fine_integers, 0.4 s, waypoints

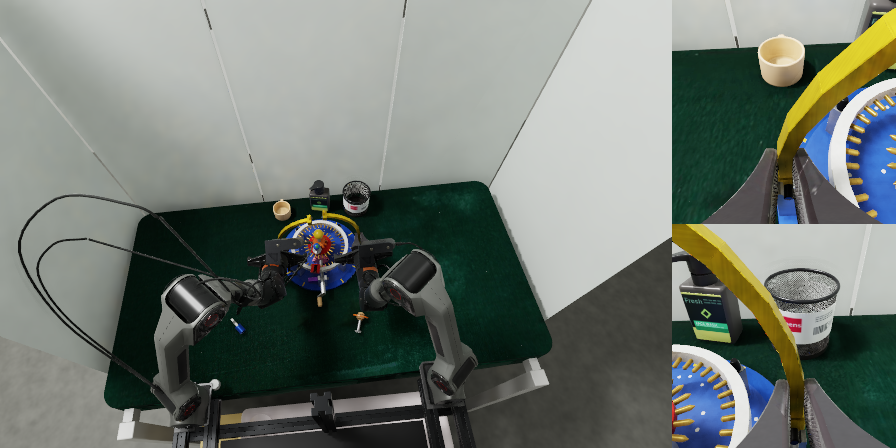R 397 -142 107, 96 3 -27, 4 -100 1, 8. L 394 95 98, 86 1 -50, -1 -100 -2, 8. Camera -141 -42 1051, 53 -3 -85, -8 -100 -1
39720,-14150,10653,-24909,-526,-18856,783,39427,9453,9826,-27094,241,-15604,809

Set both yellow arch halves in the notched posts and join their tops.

39799,-14315,10475,-24938,-490,-18774,2283,39419,9448,9833,-27159,240,-15478,0
